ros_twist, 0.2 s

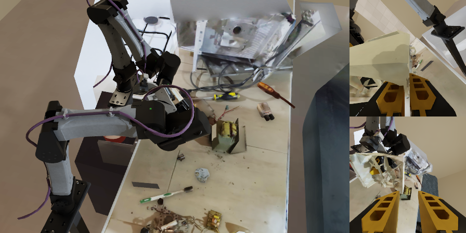R 319 -31 331, -4 92 -39, 70 30 64, 31. L 215 36 193, 4 -99 -13, -68 7 -73, 5. Camera 452 -639 1040, -15 62 -77, 97 25 1

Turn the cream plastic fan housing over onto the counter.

right_twist: {linear: {x: -0.002, y: 0.000, z: 0.000}, angular: {x: 0.01, y: 0.01, z: 0.00}}
right_gripper: {position: 0.030}
left_twist: {linear: {x: 0.000, y: 0.000, z: 0.000}, angular: {x: 0.00, y: -0.01, z: 0.02}}
left_gripper: {position: 0.000}
